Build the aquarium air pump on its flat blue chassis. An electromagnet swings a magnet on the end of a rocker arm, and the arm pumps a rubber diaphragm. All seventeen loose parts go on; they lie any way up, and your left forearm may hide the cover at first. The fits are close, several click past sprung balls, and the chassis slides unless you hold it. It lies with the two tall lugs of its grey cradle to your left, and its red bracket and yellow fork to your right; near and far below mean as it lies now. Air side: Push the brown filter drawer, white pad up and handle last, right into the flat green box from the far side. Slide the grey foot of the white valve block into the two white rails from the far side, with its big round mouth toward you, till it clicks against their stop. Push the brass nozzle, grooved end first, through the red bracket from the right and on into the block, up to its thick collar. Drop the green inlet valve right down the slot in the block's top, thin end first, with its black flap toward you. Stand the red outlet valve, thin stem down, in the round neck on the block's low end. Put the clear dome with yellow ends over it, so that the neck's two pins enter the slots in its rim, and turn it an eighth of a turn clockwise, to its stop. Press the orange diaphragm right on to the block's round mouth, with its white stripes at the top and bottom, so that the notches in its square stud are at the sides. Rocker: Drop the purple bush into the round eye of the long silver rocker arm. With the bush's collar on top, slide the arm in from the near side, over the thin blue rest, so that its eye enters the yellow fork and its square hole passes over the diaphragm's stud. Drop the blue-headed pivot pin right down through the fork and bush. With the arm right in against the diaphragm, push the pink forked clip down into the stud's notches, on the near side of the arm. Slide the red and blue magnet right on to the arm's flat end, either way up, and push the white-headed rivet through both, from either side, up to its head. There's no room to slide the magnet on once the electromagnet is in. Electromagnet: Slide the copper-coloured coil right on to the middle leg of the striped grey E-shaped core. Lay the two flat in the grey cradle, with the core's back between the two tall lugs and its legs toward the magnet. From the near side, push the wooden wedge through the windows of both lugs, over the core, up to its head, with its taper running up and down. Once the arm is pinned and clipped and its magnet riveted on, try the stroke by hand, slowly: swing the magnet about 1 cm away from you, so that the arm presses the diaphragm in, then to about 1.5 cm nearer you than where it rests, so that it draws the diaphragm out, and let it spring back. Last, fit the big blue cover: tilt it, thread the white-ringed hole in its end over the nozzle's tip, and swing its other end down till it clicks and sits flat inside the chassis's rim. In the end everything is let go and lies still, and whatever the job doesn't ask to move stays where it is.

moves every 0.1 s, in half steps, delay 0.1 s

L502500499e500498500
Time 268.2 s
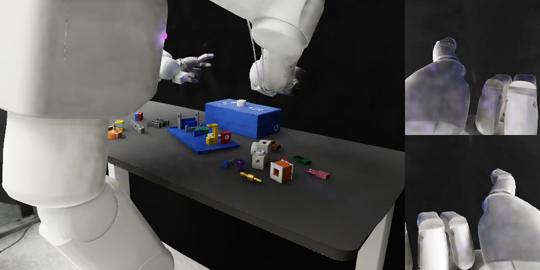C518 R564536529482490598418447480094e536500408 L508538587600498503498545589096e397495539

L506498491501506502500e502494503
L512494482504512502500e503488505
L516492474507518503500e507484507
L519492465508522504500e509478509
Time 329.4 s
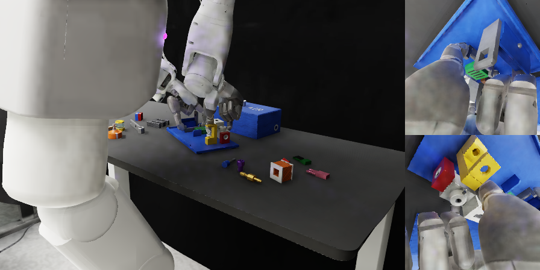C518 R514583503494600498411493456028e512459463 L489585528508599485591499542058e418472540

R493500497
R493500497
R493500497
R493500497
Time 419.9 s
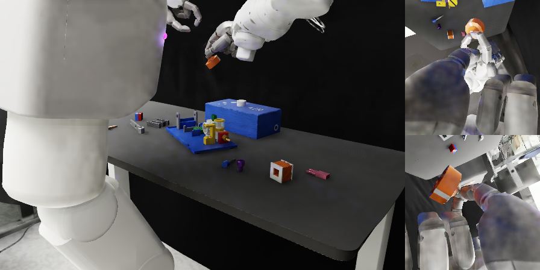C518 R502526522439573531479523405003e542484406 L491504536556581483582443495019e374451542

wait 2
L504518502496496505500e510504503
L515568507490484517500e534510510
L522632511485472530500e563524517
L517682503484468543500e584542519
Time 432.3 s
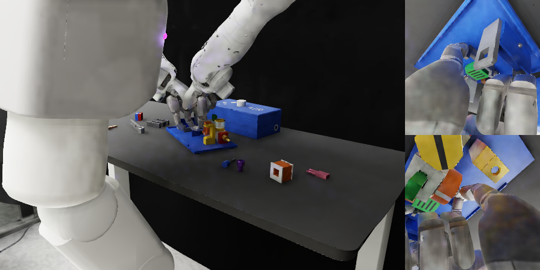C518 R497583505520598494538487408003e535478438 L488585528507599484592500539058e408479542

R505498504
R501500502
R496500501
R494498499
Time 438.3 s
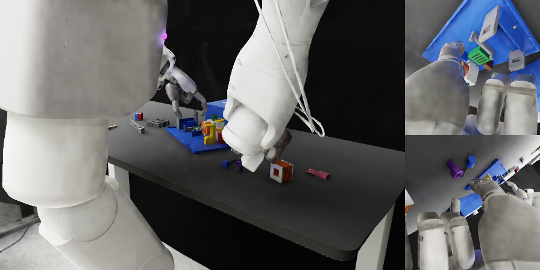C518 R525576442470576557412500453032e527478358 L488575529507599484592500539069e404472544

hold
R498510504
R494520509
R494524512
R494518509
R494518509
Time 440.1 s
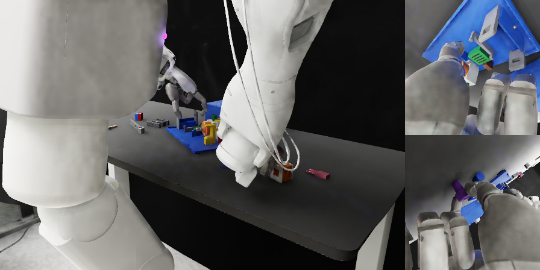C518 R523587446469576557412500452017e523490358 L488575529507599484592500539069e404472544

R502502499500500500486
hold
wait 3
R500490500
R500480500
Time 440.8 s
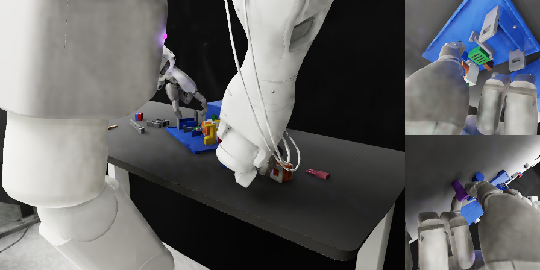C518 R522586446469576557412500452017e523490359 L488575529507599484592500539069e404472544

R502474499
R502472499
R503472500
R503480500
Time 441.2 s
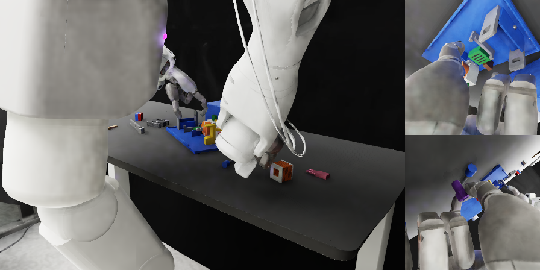C518 R522581446469576557412500452017e525485358 L488575529507599484592500539069e404472544

R502482499
R501476502
R501484502
R501496502
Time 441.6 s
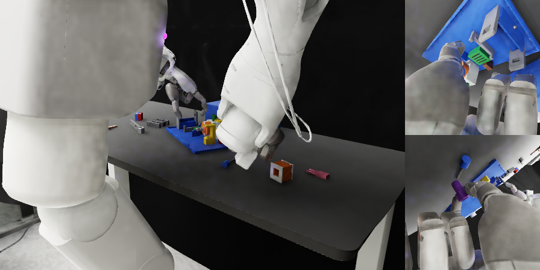C518 R522577446469576557412500452017e526481358 L488575529507599484592500539069e404472544

hold
hold
L484484499498508497500e481490504
L454456498495522493500e443470509
L448452500495522493500e437468508
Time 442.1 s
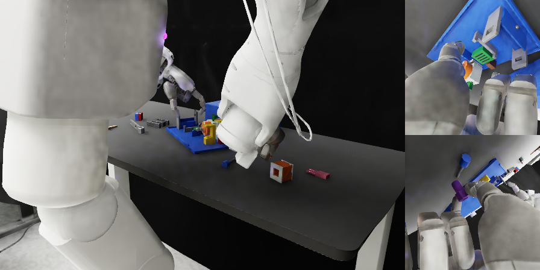C518 R523577446469576557412500452017e526481358 L485572529507598482594499534069e401470545

L478476503498508497500e468486503
L497494502
hold
hold
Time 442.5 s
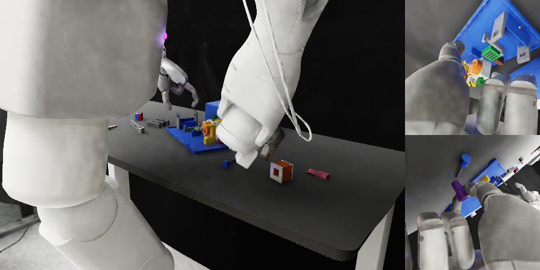C518 R523576446469576557412500452017e526481358 L480567529508598480596498528069e393467545

hold
L482508520503496500500e490498500
L436522569510482503500e464488501
L388532615517468503500e436480499
L361532622518462505500e422480494
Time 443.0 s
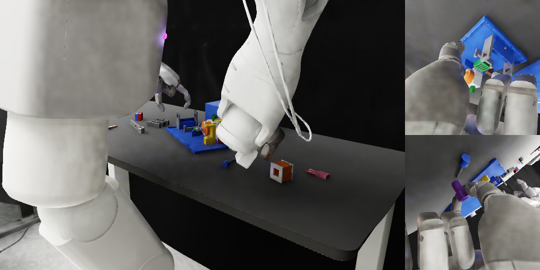C518 R523576446469576557412500452017e526481358 L470571539508599486593498537069e389465545

L366524599513464505500e430484491
L411514558508476501500e453490492
L468504520504490499500e482498495
L495500503
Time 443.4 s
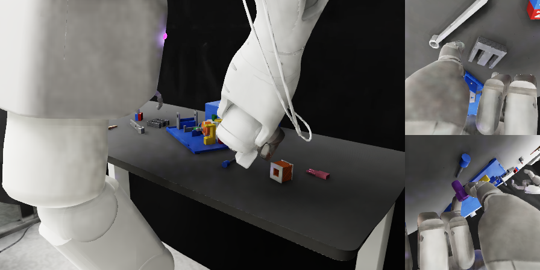C518 R523576446469576557412500452017e526481358 L447576556507600496583496555069e377462544

L501498502
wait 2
R496488532507504507490e497514502
R484450616523514523490e492554513
R468396698540518540490e487592531
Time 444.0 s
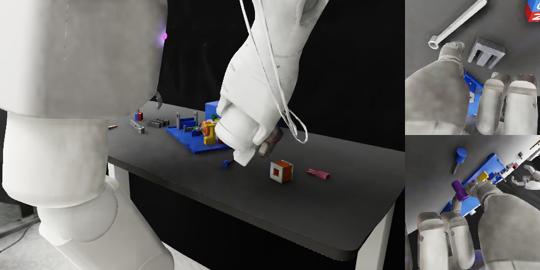C518 R522574454467572561411498455017e526485359 L446576556507600497583496555069e376462544

R452350727552510549490e489606554
R442334695548500544490e494592565
R457376620531494530490e498556550
R484450543512496511490e499520520
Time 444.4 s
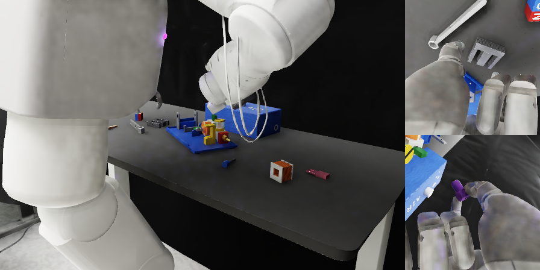C518 R511544495453535581412482456017e524503368 L446576556507600497583496555069e376462544

R497492507
hold
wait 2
R497504502e500504503
R485514513500498503490e499514516
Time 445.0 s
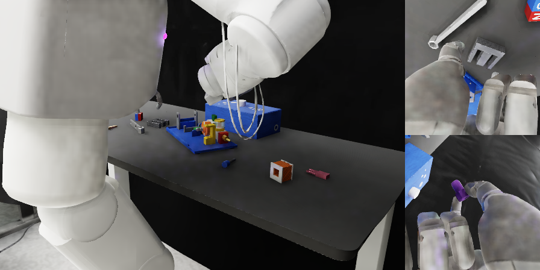C518 R510541498451531581413481455017e524506372 L447576556507600497583496556069e376462544

R468526527498492504490e499526530
R450538540498488504490e499534547
R428544551498484504490e499540564
R408546560498478501490e498540580
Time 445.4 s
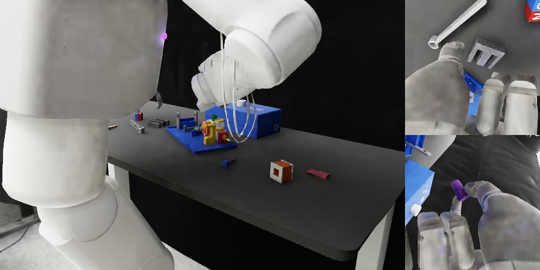C518 R501548505445531577417478449017e523511379 L447576556507600497583496556069e376462544

R390548565496472498490e498536594
R375546566497466492490e497528607
R368544559497462485490e497516617
R369544550499458478490e495502621
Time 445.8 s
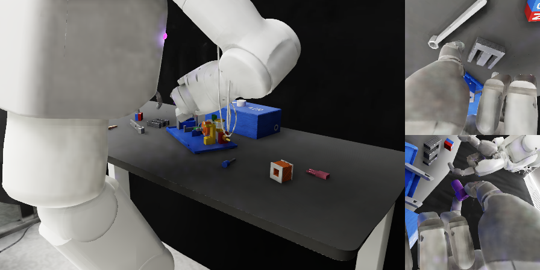C518 R476560518430537561429479432017e523517400 L447576556507600497583496556069e376462544

R382546541499456471490e491490623
R399544534500458466490e490478617
R422542528504462463490e485470608
R446540524504464461490e483464598
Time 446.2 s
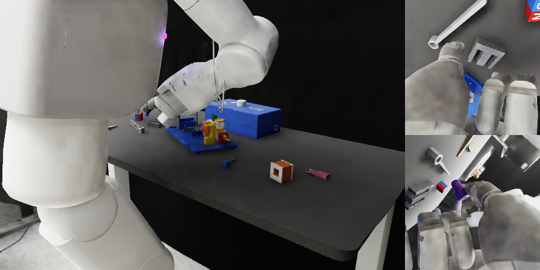C518 R452571526425554537451492413017e521515426 L447576556507600497583496556069e376462544

R468536520504468463490e484462582
R484528519504476468490e484466565
R493518515504482475490e486474546
R500510510502490486490e491484526
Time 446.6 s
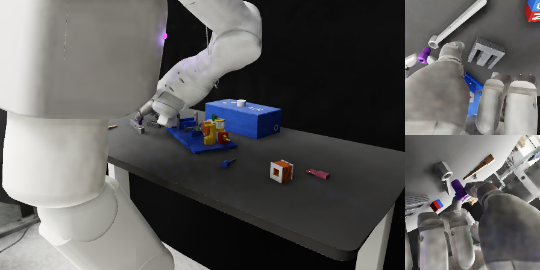C518 R446579530435572524471505405017e517508442 L447576556507600497583496556069e376462544

R499502506501496494490e497494510
R498500501
hold
hold
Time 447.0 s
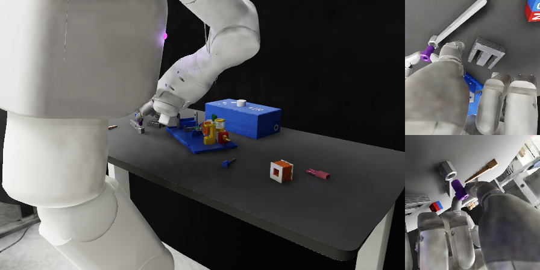C518 R446580530438575522474507404017e516506445 L447576556507600497583496556069e376462544

hold
R502504499
R502506499499502498490
R500506500496502498490
R500506500
hold
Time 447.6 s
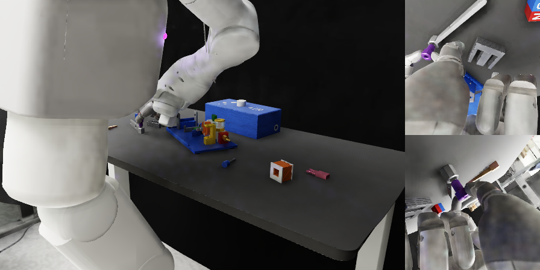C518 R446581530439576522473506404017e516506445 L447576556507600497583496556069e376462544

R500504500
R500506500
R499506498
hold
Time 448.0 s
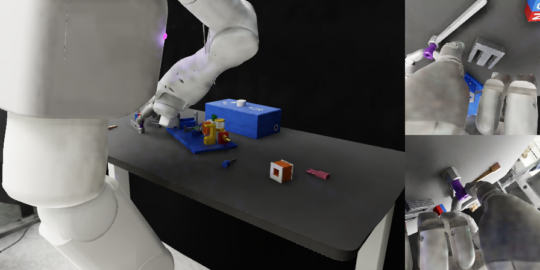C518 R446582530439576521473505404017e516507445 L447576556507600497583496556069e376462544

R498504501
R498506501
R499506498e496512491
Re498512490
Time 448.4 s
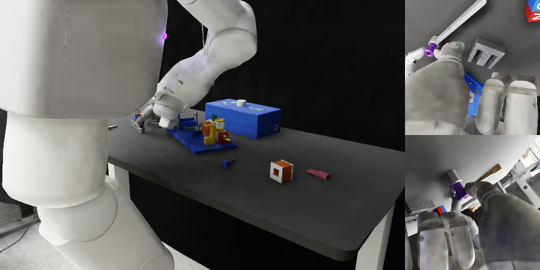C518 R446583530439576522473506404017e515508445 L447576556507600497583496556069e376462544

hold
hold
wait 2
R500502500
R500506500
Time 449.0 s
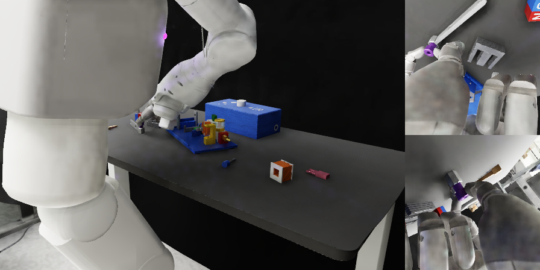C518 R446584530439576521473505404017e515509444 L447576556507600497583496556069e376462544

R498506501
R498506501
R500506500
R500506500
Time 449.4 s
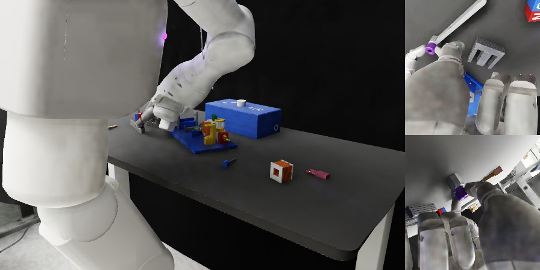C518 R446585530439576521473505404017e514510444 L447576556507600497583496556069e376462544

R500504500
hold
hold
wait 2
R500500500499500498515 L500500500500500500460
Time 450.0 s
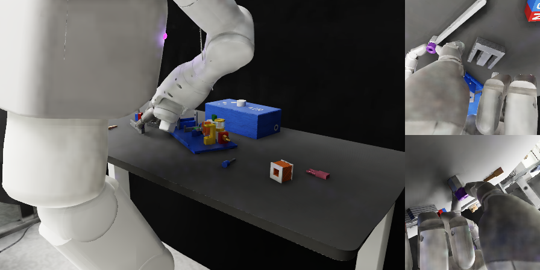C518 R446586530439576521473505404017e514510444 L447576556507600497583496556069e376462544

R500500500499500498515 L500500500500500500460
R500500500500500500510 L500500500500500500479
L500500500500500500494
hold
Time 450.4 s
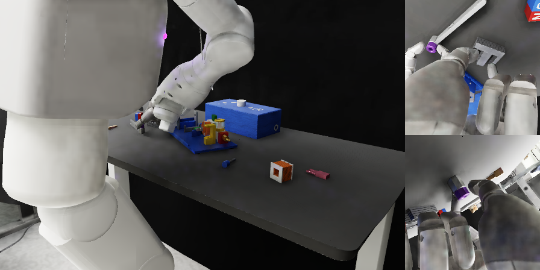C518 R446586530439576521473505404027e514510444 L447576556507600497583496556023e376462544

hold
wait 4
R502494499
R504488499
R507486500
